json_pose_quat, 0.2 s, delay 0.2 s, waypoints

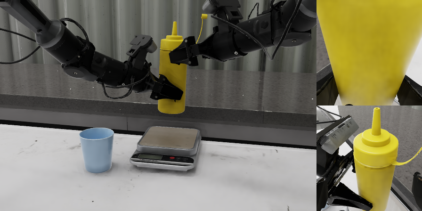R 450 -13 248, 48 83 -29, 86 -51 0, 98. L 482 39 159, 58 -70 -40, -77 -64 0, 62. Camera -270 -129 336, 93 24 -27, 25 -97 0
{"right": {"position": [0.450, -0.013, 0.248], "rotation": [0.296, -0.697, -0.400, -0.517], "gripper": 0.098}, "left": {"position": [0.482, 0.039, 0.159], "rotation": [0.233, 0.758, -0.356, 0.494], "gripper": 0.062}}

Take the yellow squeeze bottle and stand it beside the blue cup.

{"right": {"position": [0.445, -0.035, 0.268], "rotation": [0.290, -0.710, -0.371, -0.523], "gripper": 0.100}, "left": {"position": [0.469, 0.088, 0.159], "rotation": [0.209, 0.772, -0.318, 0.508], "gripper": 0.052}}
